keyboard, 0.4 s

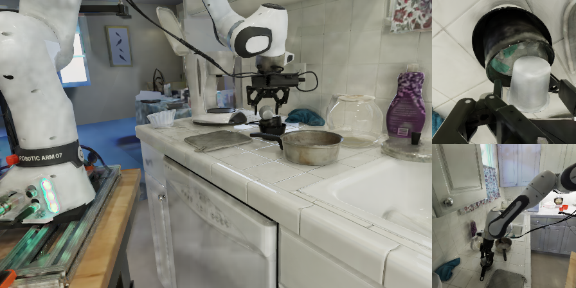R 165 187 1006, 0 93 37, -100 -2 5, 68. Camera 274, -1 28 96, 100 5 0

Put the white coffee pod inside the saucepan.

-
